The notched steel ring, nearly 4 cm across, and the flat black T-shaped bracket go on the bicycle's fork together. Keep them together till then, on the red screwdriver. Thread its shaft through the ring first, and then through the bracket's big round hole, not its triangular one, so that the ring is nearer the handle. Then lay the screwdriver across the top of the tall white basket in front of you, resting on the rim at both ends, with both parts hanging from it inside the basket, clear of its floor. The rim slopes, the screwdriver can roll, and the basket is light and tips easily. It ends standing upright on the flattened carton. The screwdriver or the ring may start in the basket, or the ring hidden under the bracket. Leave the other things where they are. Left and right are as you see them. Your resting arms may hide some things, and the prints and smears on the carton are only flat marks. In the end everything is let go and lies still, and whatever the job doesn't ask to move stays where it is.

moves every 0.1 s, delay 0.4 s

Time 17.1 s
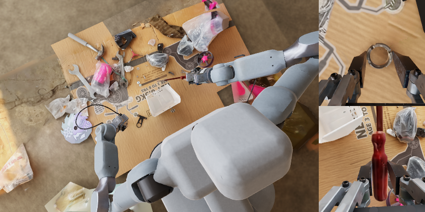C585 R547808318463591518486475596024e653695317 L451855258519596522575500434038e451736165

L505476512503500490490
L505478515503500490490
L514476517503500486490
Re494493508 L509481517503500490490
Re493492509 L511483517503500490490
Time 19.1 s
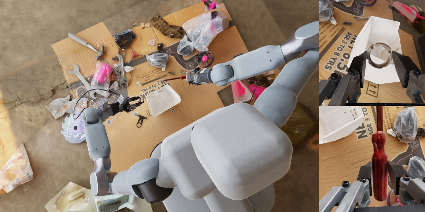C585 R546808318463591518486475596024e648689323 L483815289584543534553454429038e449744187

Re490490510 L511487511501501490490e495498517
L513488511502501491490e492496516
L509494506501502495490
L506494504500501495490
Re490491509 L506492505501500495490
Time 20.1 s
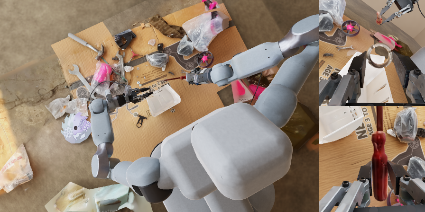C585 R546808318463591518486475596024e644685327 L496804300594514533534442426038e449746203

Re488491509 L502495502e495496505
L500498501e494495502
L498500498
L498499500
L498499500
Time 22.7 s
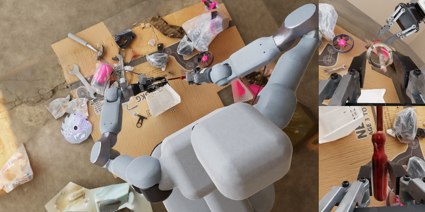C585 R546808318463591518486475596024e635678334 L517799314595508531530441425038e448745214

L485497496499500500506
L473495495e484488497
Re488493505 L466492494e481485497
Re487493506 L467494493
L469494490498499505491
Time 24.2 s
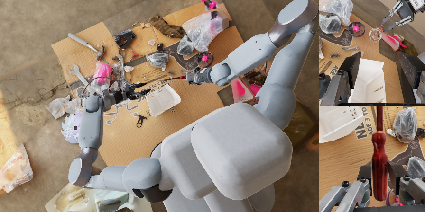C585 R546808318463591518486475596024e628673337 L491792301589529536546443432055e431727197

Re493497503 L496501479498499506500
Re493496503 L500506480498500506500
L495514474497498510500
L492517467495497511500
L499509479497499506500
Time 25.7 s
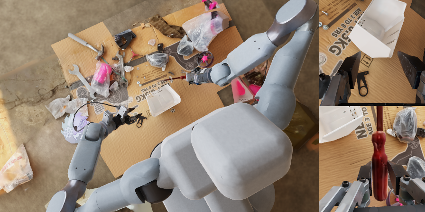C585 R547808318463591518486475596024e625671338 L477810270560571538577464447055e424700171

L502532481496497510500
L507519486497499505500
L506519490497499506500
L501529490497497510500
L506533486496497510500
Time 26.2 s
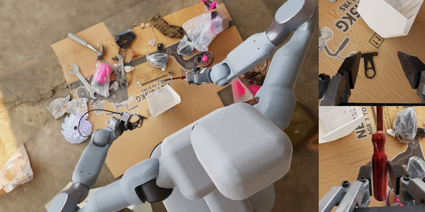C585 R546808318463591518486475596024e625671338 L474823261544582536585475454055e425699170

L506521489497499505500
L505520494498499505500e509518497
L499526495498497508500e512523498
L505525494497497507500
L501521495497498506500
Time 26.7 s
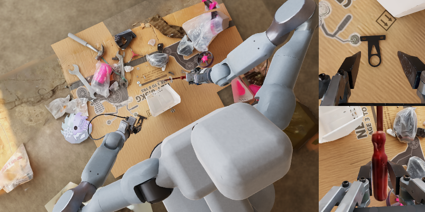C585 R547808318463591518486475596024e624671338 L474836255529590533590486458055e427706170

L503516497499499504500
L502514497499499504500
L502512497498499503500
L503509499499499502500
L502508500499499503500
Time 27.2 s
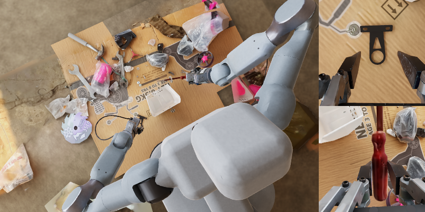C585 R547808318463591518486475596024e624671338 L474847253517594530592495462055e431715170

L502509499
L503508499499500502500e500506507
L501508499e499505508
L503504502
L502501501
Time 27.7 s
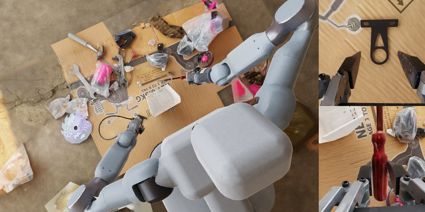C585 R547808318463591518486475596024e624671338 L474852253511595529593500464055e434720171

hold
hold
hold
hold
hold
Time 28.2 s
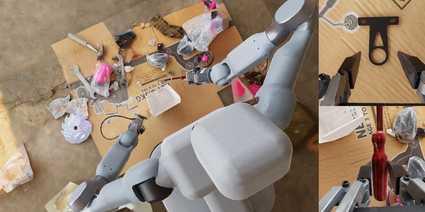C585 R547808318463591518486475596024e624671338 L474854252509596528593501464055e434721173

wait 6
L501503502
L501505504
L499504503
L497504504
L498506504
L499505504
L498505502500499501500e497501508
L498506503e497502510
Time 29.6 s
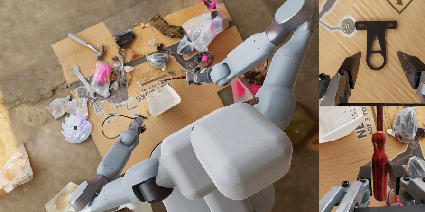C585 R547808318463591518486475596024e624671338 L475856254510595528593501464055e435723173

L497506502
L497504501
L497503500
L497503501
L497503501
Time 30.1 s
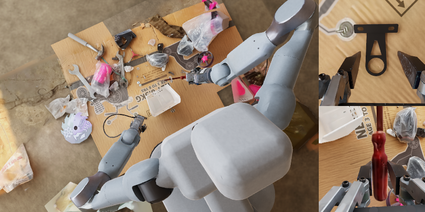C585 R547808318463591518486475596024e624671338 L476858255509596528594501465055e435725176

L497502501e496499507
L498502501e495498508
L496503500
L495504499
L500500500500500500500
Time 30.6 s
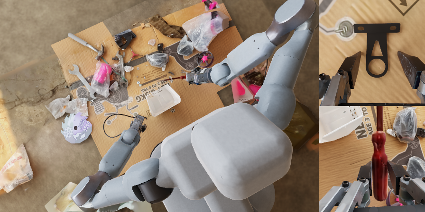C585 R547808318463591518486475596024e624671338 L476859255509595528594501465055e435725177

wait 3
L496500498
L492500496
L492500497500500500460
L494500499500500501460
L497501499500500501472
L498501499500500500485
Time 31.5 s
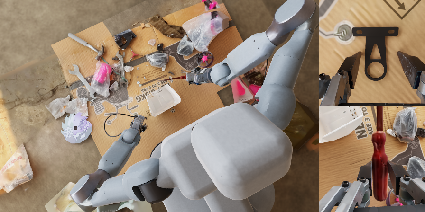C585 R547808318463591518486475596024e624671338 L477859256510595529593501464055e434725179

L498501499500500500485
L498501499500500500485
L498493499
L498485499
L499474502500496498490
L501467505501493495490
L501467510502490493490
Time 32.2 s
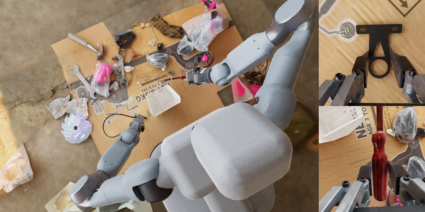C585 R547808318463591518486475596024e624671338 L475859255510595529593501464031e433723178

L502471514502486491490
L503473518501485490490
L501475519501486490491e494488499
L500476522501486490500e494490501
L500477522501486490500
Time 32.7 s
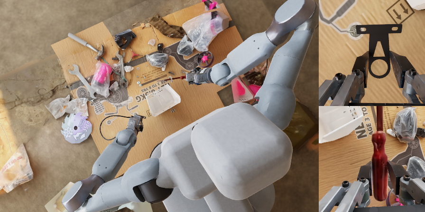C585 R547808318463591518486475596024e624671338 L475846257514594530597493477028e430716174

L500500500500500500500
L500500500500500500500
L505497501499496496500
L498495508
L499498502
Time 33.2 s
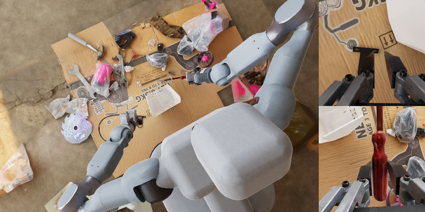C585 R547808318463591518486475596024e624671338 L476836264522591534597477500016e428712173

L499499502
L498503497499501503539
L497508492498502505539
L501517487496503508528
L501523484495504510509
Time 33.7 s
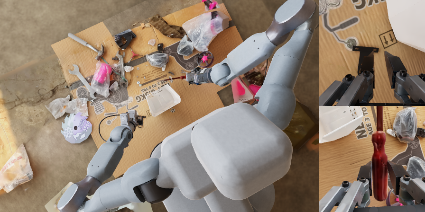C585 R547808318463591518486475596024e624671338 L477836264523591534597475501016e428713173

L503516488497503506500
L500515492497502505500
L498517494496502506500e501511512
L501516496497502505500e500510514
L498512498498502505500
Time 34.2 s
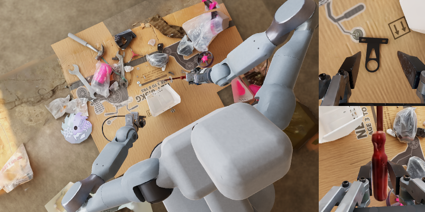C585 R547808318463591518486475596024e624671338 L476843259512595528599488498054e430717175

L498510498498502504500
L499508499499501503500
L498508501499501503500
L500508500498501502500e498504513
L500508500498501502500e496503515
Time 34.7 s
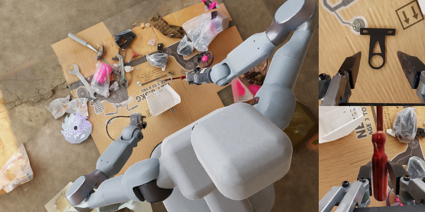C585 R547808318463591518486475596024e624671338 L476850256504597523600497495054e431721179

L498506502499501503500
L499503501
L500501501
hold
hold
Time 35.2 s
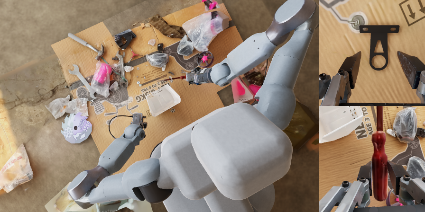C585 R547808318463591518486475596024e624671338 L475853256500598520600501493054e431724183

L500504501
L500506501
L500504501
L500505501
L500507502e496499511
L500505501e494497512
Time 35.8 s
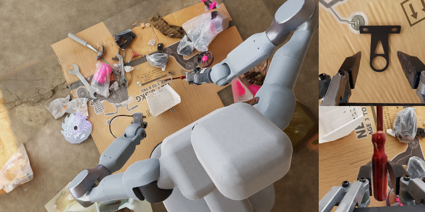C585 R547808318463591518486475596024e624671338 L475855256499598520600502493054e432725184

L498504501
L500506501
L500505501
L500502501
L500502501e496497508
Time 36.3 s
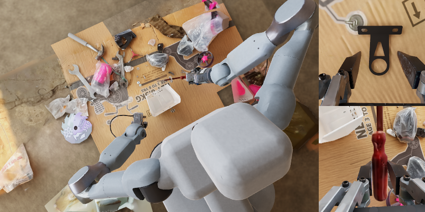C585 R547808318463591518486475596024e624671338 L475857256499598520600502493054e431725187

L500502501e495497510
L499502501
L499502501
L500502501
L500500500
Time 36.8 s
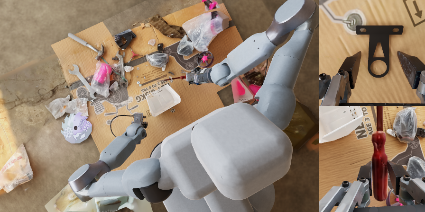C585 R547808318463591518486475596024e624671338 L475859256500598520600502493054e431726189

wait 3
L500501500
hold
L500501500500500500461
L500501500500500500461
L500501499500500500472
L500499499500500500486
L499499499500500500486
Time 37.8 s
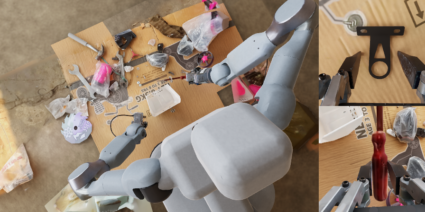C585 R547808318463591518486475596024e624671338 L475859257499598520600502493049e430725190

L500499499500500500486
hold
hold
hold
hold
hold
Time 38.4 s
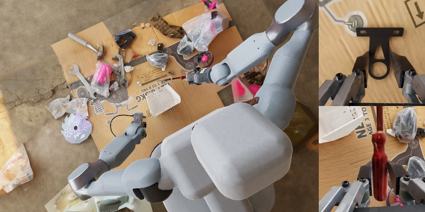C585 R547808318463591518486475596024e624671338 L475859257499598520600502493030e430725190

hold
hold
L499498500
L499495500
L500496501
L501498501
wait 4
L499492501
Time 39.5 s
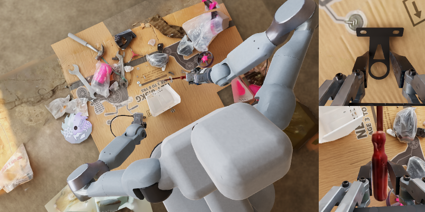C585 R547808318463591518486475596024e624671338 L475858256499598520600502493030e429724189

L499484501
L500474505501495496490
L502468508503491492490
L501467514504489491490
L502469517504487489490
L503471522504487488490
L500473522503487488490
L501475525503486488490
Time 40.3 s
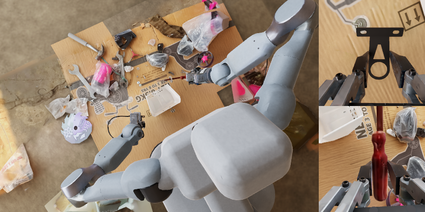C585 R547808318463591518486475596024e624671338 L475847257504598522600495502030e427718186

L500476526502486488490
L501477527502487488490
L499478528502488488490
L500480528501488487490
L498481529500487488490
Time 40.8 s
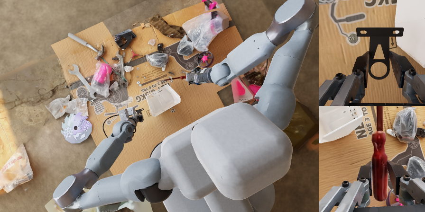C585 R547808318463591518486475596024e624671338 L477834267520594529592472527030e424710182

L498482529499487488490
L501483530499488487490
L501484531499488486490
L502484531498488486490
L502485531498489487490
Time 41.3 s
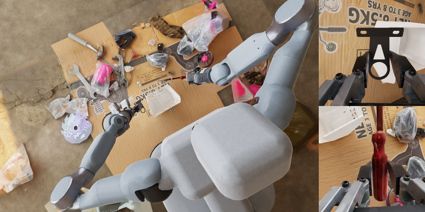C585 R547808318463591518486475596024e624671338 L479822280535587535573451547030e423709182

L502485531498490487490
L503485530496489486490
L503485530496489486490
L506485529496490486490e500508516
L507485527496491486490e501508516
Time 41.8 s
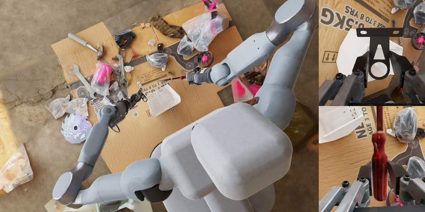C585 R547808318463591518486475596024e624671338 L482814294549577541546438563030e424712186

L509483524495491486490
L511481521495491485490
L509483516496493488490
L506487510497495492490e541554482
L503492506499496494490
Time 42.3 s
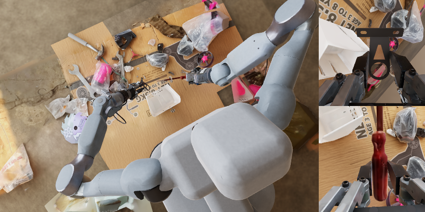C585 R547808318463591518486475596024e624671338 L486805308561566544515435575030e425718192

L498497503501498498490
L498499502
hold
hold
L505502501
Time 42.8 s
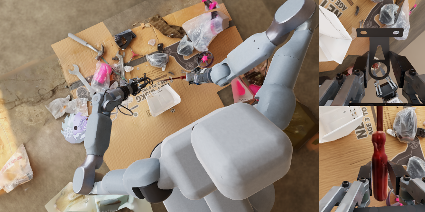C585 R547808318463591518486475596024e624671338 L490798313567558546499439579030e435731190

L510504501
L518505502
L524506502e517518502
L527505503e520522502
L526504504
L526504506
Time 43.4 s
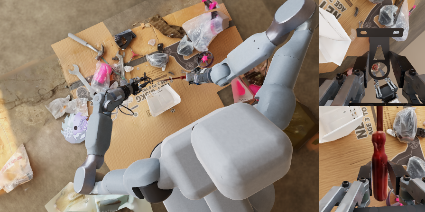C585 R547808318463591518486475596024e624671338 L492799314566559547499439579030e436733190

L530505506
L534506505e524521506
L534506505e528523505
L527503505
L518502504
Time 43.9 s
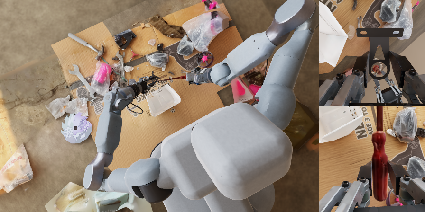C585 R547808318463591518486475596024e624671338 L504803316566559547499439579030e443741192

L510502502499500500536
L507501500499501500536e512508501
L495498499500501500527e508505497
L485495498501499500509
L471495495
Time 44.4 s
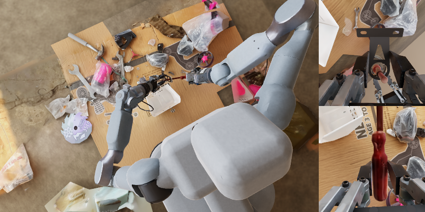C585 R547808318463591518486475596024e624671338 L516805318566559546499439579034e452747194

L467493493
L467493495
R499499497499501500490 L466493499e496497498
R497499494498502500490 L464493502e497498502
R495498493498502500490 L463493504
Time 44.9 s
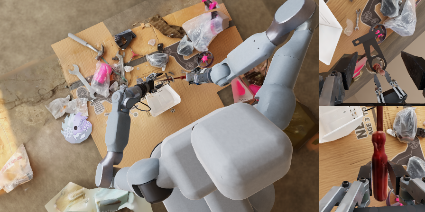C585 R547808318463591518486475596024e624671338 L510803316567558546499439579065e452747192

R492496485497504499490 L465495511
R488494477495507499490 L465495519
R484493472494507500490 L467494523e499504525
R483494470494508500490 L474496521e504506524
R482494466493509500490 L481497519
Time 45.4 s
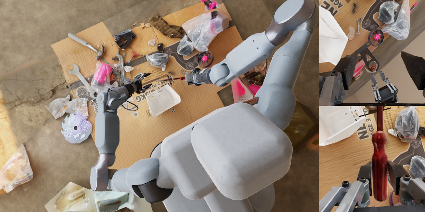C585 R546807316464592517490478597024e623672339 L494800316567558546499439579065e448744191

R484495469493507500490 L487498514
R483495470494507499490e478515505 L493499508
R482496469494509499490e474519505 L499500503e508506506
R482496470494507500490 Le510508504
R485498474495506500490
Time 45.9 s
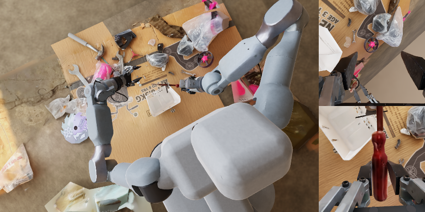C585 R539805303469594513505488599024e617679341 L481797325566559546499439579065e447745200

R486499477496506500490
R489499479496506499490
R490499483496505499490
R491500488497504500490e494514498 Le508506503
R493500491498503500490e496513498 Le509507504
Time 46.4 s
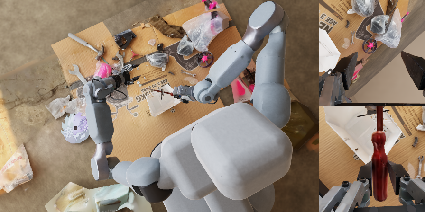C585 R532803290472596508519497598024e607687342 L480797327566559547499438579065e449747203

R495501491
R495500492499502500490
R496501493498503500490
R495500493498503500490
R496500493
